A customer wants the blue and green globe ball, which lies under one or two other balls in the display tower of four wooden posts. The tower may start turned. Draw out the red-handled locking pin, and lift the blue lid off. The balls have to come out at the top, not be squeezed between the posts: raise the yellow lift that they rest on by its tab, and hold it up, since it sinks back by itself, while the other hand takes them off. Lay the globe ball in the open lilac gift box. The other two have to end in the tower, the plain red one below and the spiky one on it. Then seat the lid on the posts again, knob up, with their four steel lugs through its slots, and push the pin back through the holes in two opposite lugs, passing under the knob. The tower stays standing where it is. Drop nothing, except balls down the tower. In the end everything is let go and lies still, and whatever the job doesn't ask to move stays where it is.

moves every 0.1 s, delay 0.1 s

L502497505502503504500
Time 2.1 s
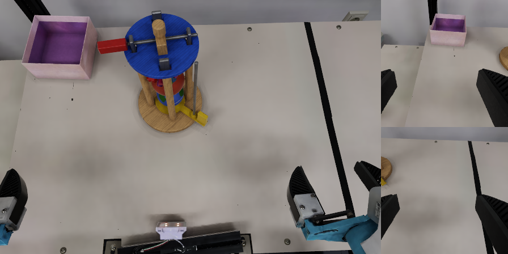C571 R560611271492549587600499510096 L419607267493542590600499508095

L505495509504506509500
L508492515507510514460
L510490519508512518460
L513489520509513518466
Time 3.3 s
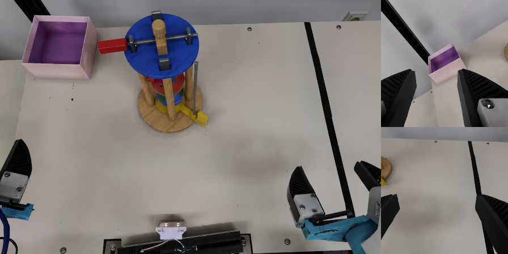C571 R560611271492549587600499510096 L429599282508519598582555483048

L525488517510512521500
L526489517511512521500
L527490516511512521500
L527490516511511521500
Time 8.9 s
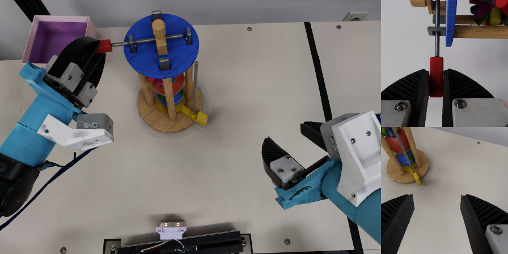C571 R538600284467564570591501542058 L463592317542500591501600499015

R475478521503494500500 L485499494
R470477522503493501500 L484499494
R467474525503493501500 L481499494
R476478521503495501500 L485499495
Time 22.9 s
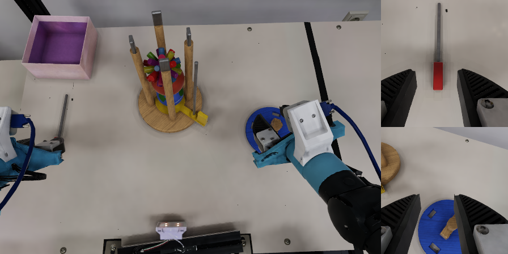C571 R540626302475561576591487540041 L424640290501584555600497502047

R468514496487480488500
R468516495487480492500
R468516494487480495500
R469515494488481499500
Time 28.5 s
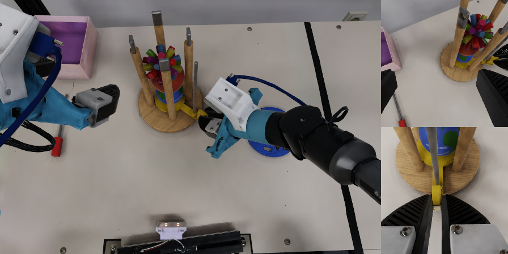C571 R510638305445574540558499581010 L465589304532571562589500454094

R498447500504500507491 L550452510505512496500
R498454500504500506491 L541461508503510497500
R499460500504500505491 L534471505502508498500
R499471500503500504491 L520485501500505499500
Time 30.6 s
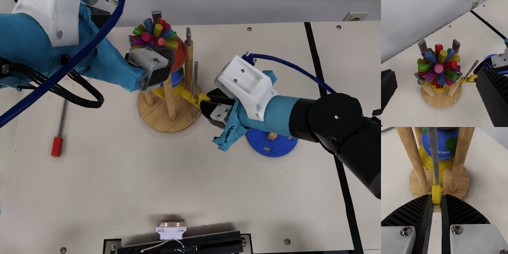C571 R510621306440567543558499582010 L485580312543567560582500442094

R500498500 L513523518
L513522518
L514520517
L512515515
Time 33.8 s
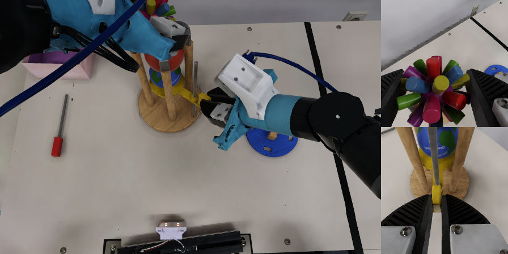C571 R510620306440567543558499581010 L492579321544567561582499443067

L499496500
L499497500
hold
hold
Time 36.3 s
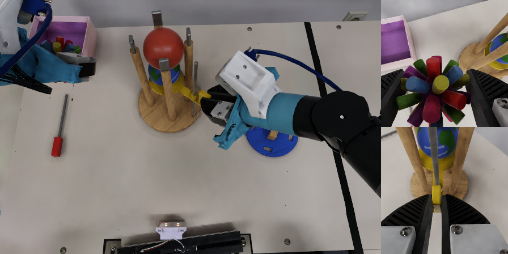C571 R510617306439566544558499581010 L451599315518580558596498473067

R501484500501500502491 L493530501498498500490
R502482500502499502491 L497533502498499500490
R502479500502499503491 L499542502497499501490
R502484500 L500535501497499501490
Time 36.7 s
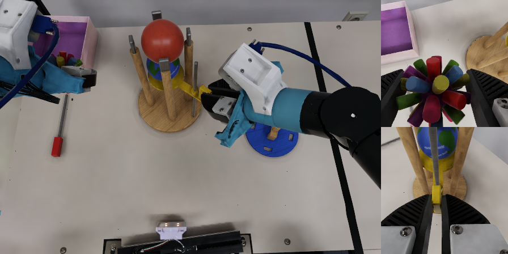C571 R510611306438564545558499581010 L448610315515582555597498476067

R502488500 L502536501497500501490
R502490500 L503538502497500500490
R502490500 L504544503496501501490
R502493500 L504536501496501501490
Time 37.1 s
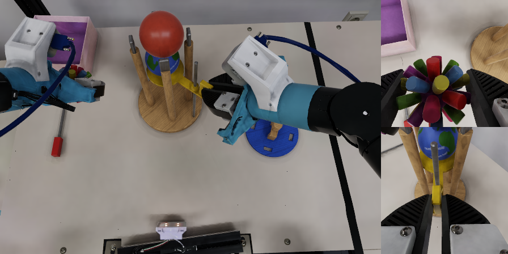C571 R509607306437563546558499581010 L448620315514584553597498477067

R502496500501500501491 L505536500496501501490
R502498500 L506538500497501500490
R503499500 L506540500497501500490
R502500500 L505534499497501500490
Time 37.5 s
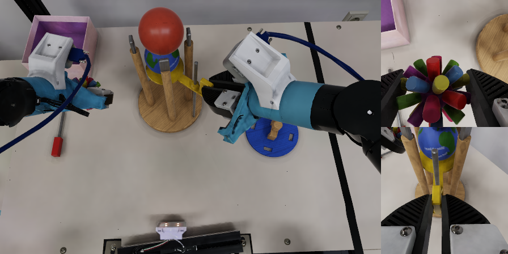C571 R509606306436562546558499581010 L448634316513586549597499477067

R502501500 L505528498
R502501500 L505524498498501500490
R502502500 L505521498
R501502500 L505519497
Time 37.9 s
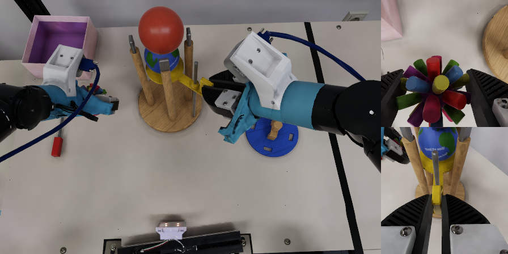C571 R509606306436561546558499581010 L449642317513588547597499477067

L504516497
L503514497
L503513497
L503513496
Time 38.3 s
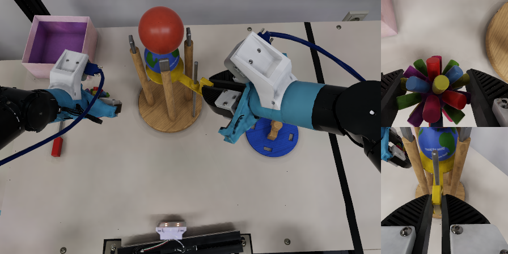C571 R509606306436561546558499582010 L449645317512588547597499476067

L503513496
L503511496
L503509496
L503507496
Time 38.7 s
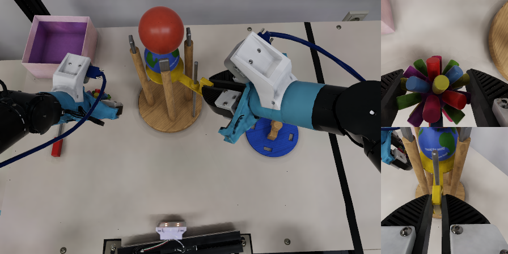C571 R509606306436561546558499582010 L449647317512588547597499476067

L503506496499501499528
L503505496498501499528
L502505496499501500523
L501505496499500500506
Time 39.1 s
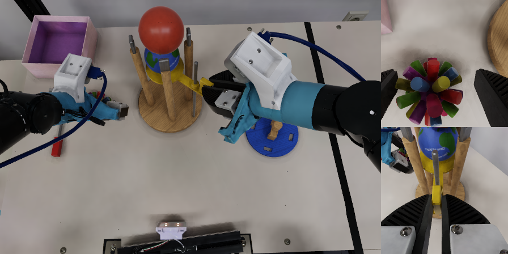C571 R509606306436561546558499582010 L450648317513587547597498476093

L500504496
L500503497
L500502499
hold
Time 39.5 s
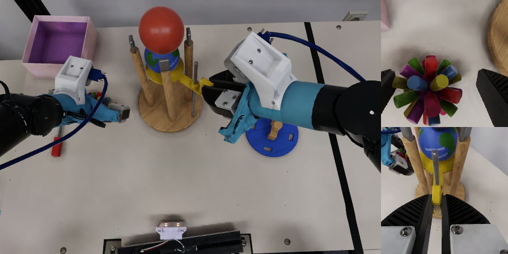C571 R509606306436561546558499582010 L450649316513588546597498476094

hold
hold
hold
hold
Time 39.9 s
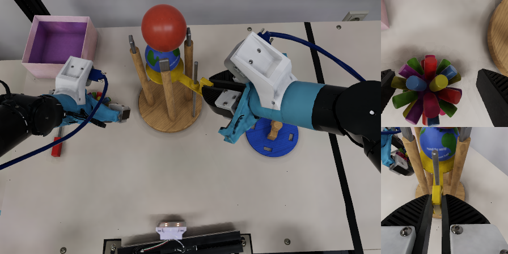C571 R509606306436561546558499582010 L450649316513588546597498476094

hold
hold
L500483499
L500468499
L503447499502501499500
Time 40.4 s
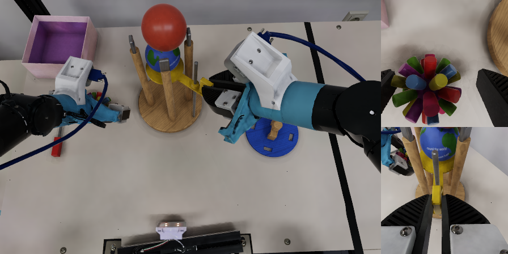C571 R509606306436561546558499582010 L450647315513589545597497476094

L505432500506503499500
L512426498508505498500
L517426495509507498500
L523429492509509498500
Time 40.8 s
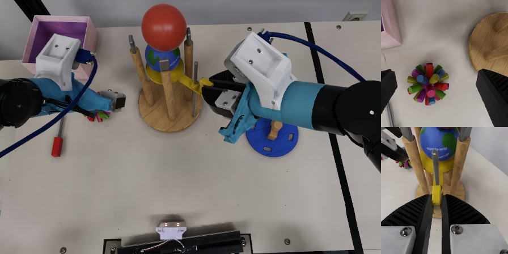C571 R509606306436561546558499582010 L453625315517584551596497472094

L527430490510510498500
L530432489510511498500
L532433489510512498500
L534433488510513497500
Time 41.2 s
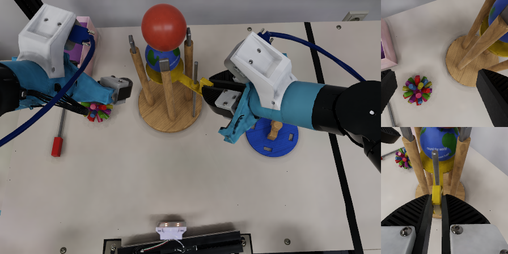C571 R509606306436561546558499582010 L464603313526578557592497461094

L535434487510513497500
L535436486510513497500
L536438486509512496500
L528451488507510496500
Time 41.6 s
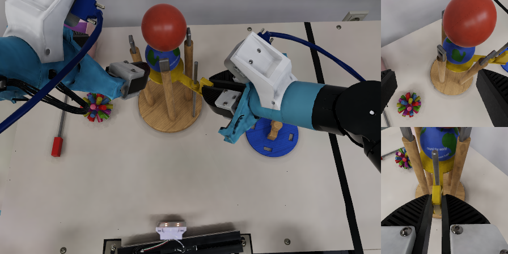C571 R509606306436561546558499582010 L476583310537571560586499448094

L521464490505508497500
L511482494502505499500
L506492496
L503496498
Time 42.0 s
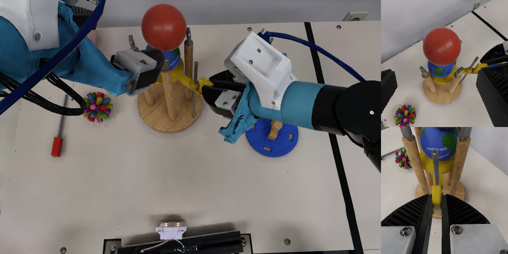C571 R509606306436561546558499582010 L481575308542567561582500443094

L502497498
L502496498
L502496498
L501497499
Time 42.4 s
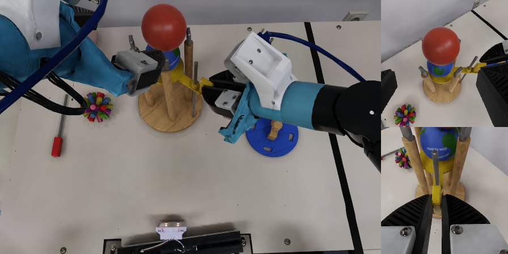C571 R509606306436561546558499582010 L481575308542567561582500443094

L501498499
hold
hold
hold
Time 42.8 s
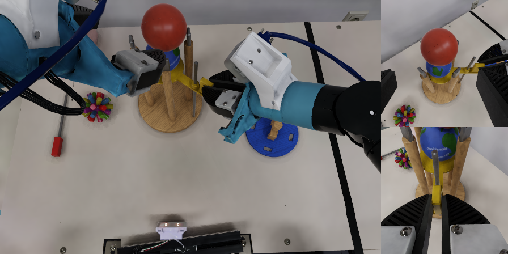C571 R509606306436561546558499582010 L482574308543567561582500442094

hold
R500498500 L507506511
R500497500 L515513522
R500497500 L514512521
R500496500 L517515524502500499500
R500496500 L519516526503500498500
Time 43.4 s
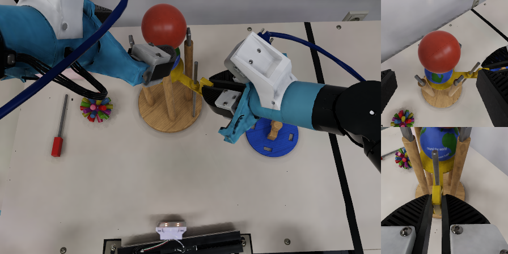C571 R509606306436561546558499582010 L485580313542569559582500442094

R500496500 L518513525503500498500
R500496500 L517515524
R500496500 L516516522
R500496500 L514512519
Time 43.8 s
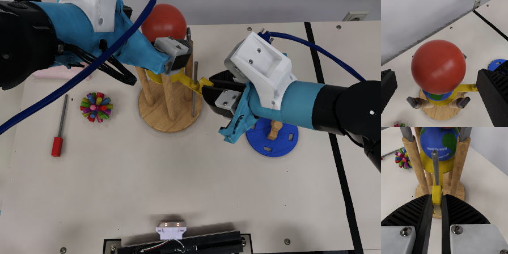C571 R509605306436561546558499582010 L491586321542568560582500442094

R500497500 L512509515
L508503510
L505498506
L503496503502500498460
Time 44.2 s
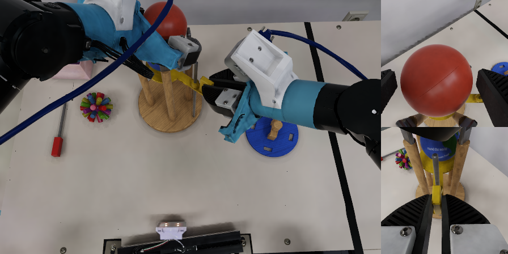C571 R509605306436561546558499582010 L493590324542568560582500442094

L502495502502500498460
L501496502502500499460
L499499503501500500460
L499500502501500500460
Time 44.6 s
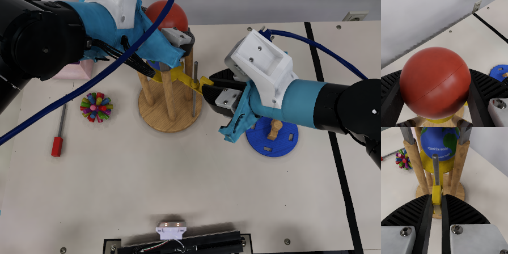C571 R509604306436561546558499582010 L494589325544567560581499442062

L499500501501500500460
L499500501500499500460
L499498500
L498494500
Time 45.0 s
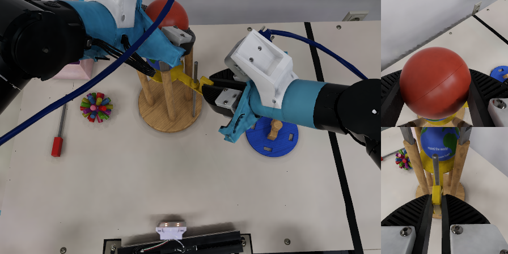C571 R509604306436561546558499582010 L494588325544566561581500442062

L498486499
L498481499
L497481498
L497485498
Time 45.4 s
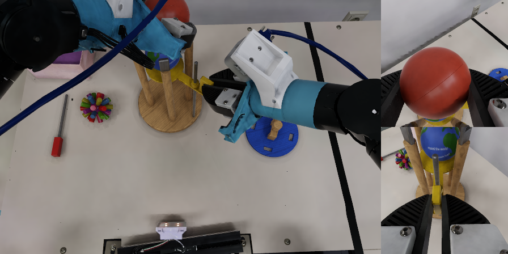C571 R509604306436561546558499582010 L495583325545565561581499442062

L497490499
L497493499
L497494499
L497493499
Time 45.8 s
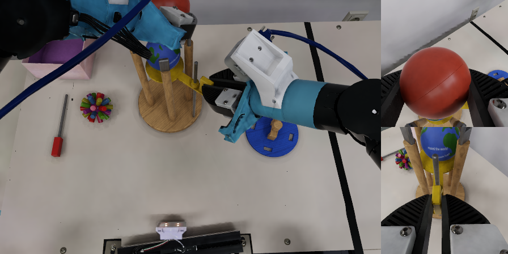C571 R509604306436561546558499582010 L495579325545565561581499442062

L497493499
L497493499
L497496499
L497499499
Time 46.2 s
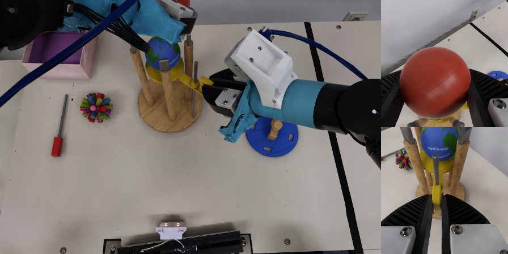C571 R509604306436561546558499582010 L495577325545565561581499442062

L497501499
L497501499
L497501499
L497501499
L498501499
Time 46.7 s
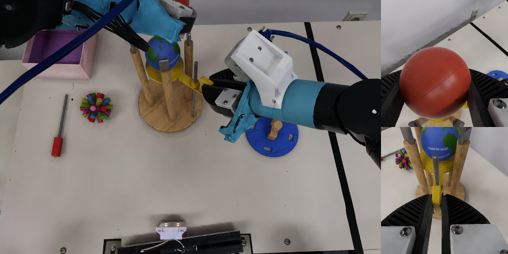C571 R509604306436561546558499582010 L494577325544566561582499442062

hold
hold
hold
hold
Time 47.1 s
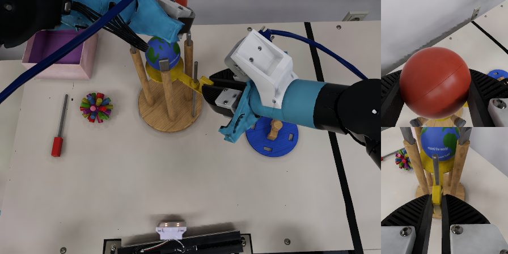C571 R509604306436561546558499582010 L494577325543567561582499443062

L491501488499500501490
L481503477497499502490
L481503477497499502490
L478505475497499502490
L475509472497498502490
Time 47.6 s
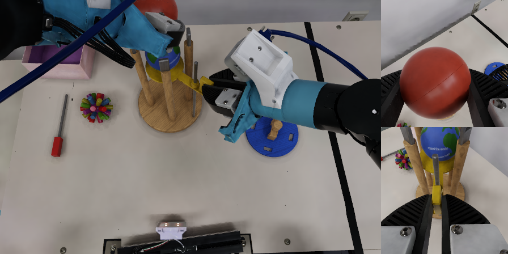C571 R509604306436561546558499582010 L489577318542569559582499443062

L471514468496498502490
L478510477497498501490
L480513480497498501490
L479518479497498502490
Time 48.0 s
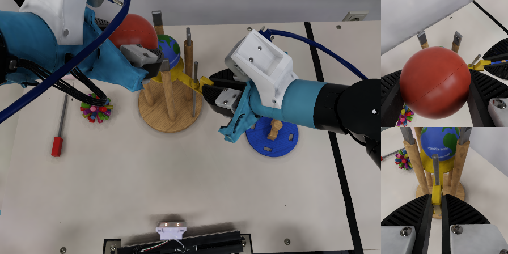C571 R509604306436561546558499582010 L482581309539572557583499444062

L475524475496497502490
L481517482498498501490
R500498500 L483520485498498501490
R500496500 L484525485498498501490
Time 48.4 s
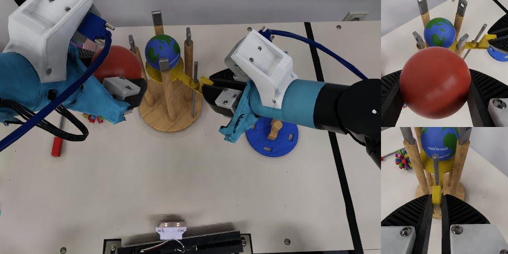C571 R509604306436561546558499582010 L476588301537576554584498445062

R500494500 L482532482498497502490
R500494501 L486524487498498501490
R500489501 L487525489498498501490
R500484501 L488529490498498501490
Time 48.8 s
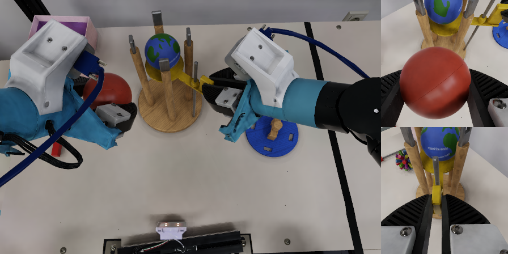C571 R509603306436561546558499582010 L471598295533579551585498447062

R500480501 L487536488498498501490
R500485501 L490529491
R500484500 L491529493498498501490
R500483500 L492532494498498501490
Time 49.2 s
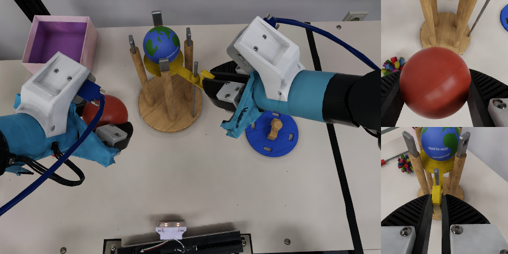C571 R509598306436561546558500582010 L468608291531582548585498448062

R500479500 L491539493497498501490
R500484501 L493531495
R500486501 L494531496498498501490
R500488501 L495535497498498501490
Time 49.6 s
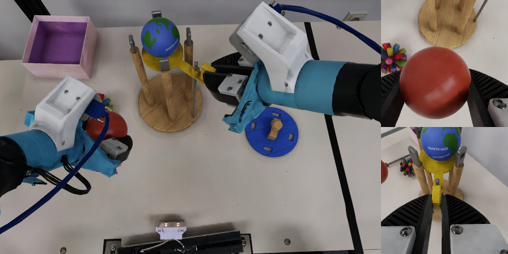C571 R509593306436561546558500582010 L466619289529584546586498449062

R499487501 L495543497497498502490
R500490501 L496535497497499502490
R500493501 L496535498497499501490
R499496501 L497534500498499501490
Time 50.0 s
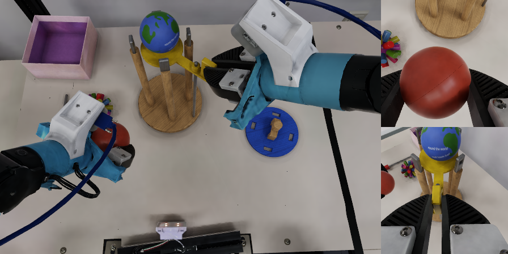C571 R509590306436561546558500582010 L465630287526586543587498451062

R499497501 L497534500498499501490
R500497501 L498531499497499501490
R500498501 L498520499
R499498501 L499517499
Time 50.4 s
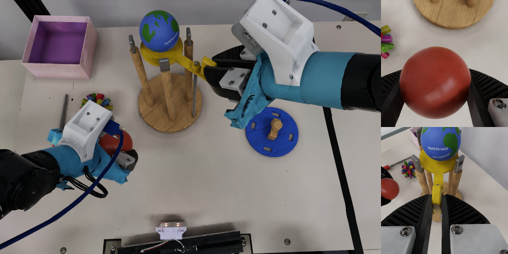C571 R509590306436561546558500582010 L464640287525588541587499451062

L499516499
L498517498
L498516498
L498514498
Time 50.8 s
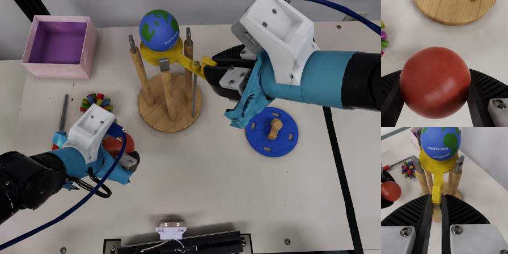C571 R509590306436562546558500582010 L464643287525588541587498451062

L498512499
L498512499
L498513499
L497511498
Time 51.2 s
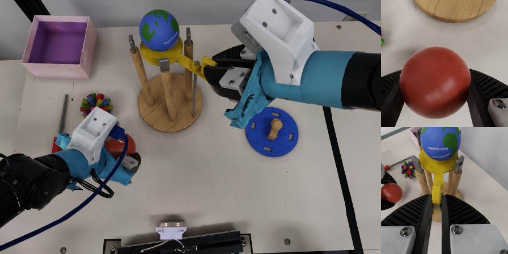C571 R509590306436562546558500582010 L464646288525587541587498451062

L497508498
L497505498
L497504498499499500534
L497504498499499500534
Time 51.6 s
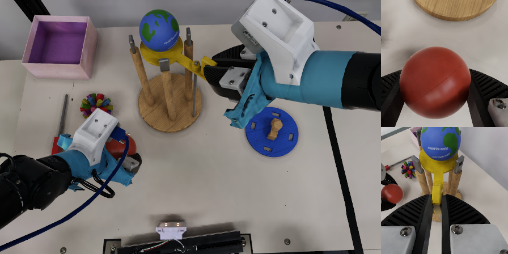C571 R509590306436562546558500582010 L464647288525587541587498451067

L497505498499499500527
L498504498499499500508
L499503499
hold
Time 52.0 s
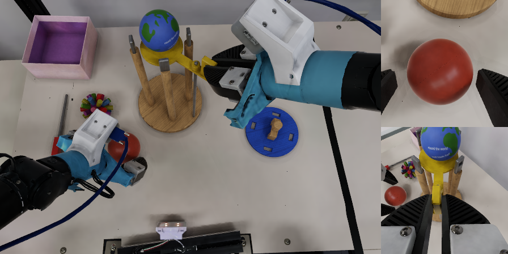C571 R509590306436562546558500582010 L464648287525588541587498451094

hold
hold
hold
hold
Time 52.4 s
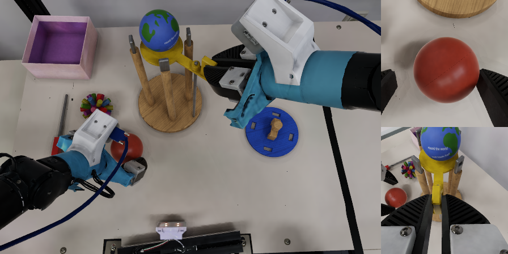C571 R509590306436562546558500582010 L464648287525588541587498451094

hold
L503484498
L506468496
L507447498502502499500
L508432502505505498500
L508427508507508497500
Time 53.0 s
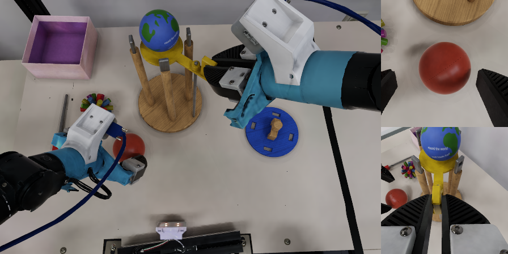C571 R509590306436562546558500582010 L465635287526587542588497452094

L509426511508510496500
L511428515509511494500
L513428518509511494500
L515429521509511494500
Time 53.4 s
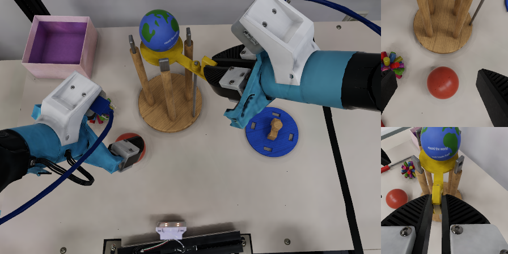C571 R509590306436562546558500582010 L469612293536581547582497442094

L516430522509511494500
L517434524508511495500
L518437524508511495500
L518441524507511495500
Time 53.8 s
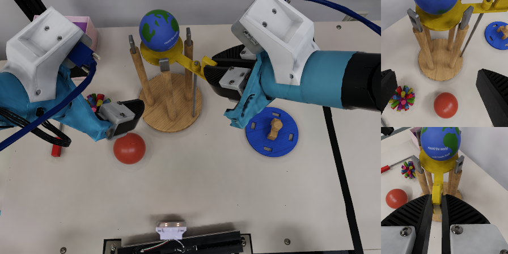C571 R509590306436562546558500582010 L475590303546573551575499433094

L517445522507510495500
L512461514505508496500
L508475507503506498500
L504488501501504499500
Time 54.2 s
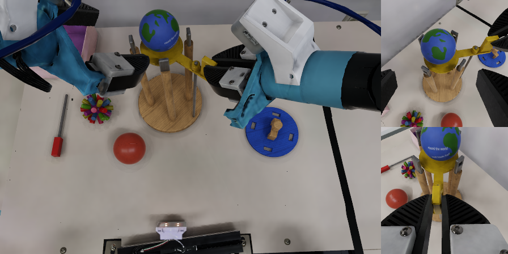C571 R509590306436562546558500582010 L479576310554567551569500427094

L503494498
L502496497
L501495497
L501495497
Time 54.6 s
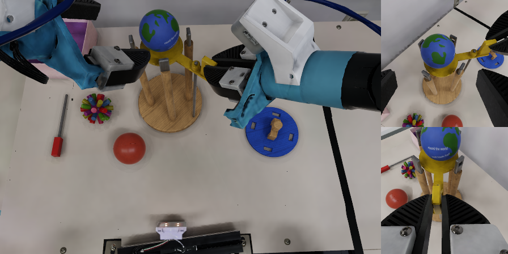C571 R509590306436562546558500582010 L479576310555567550568499427094

L501495498
L501496498
L501498499
hold
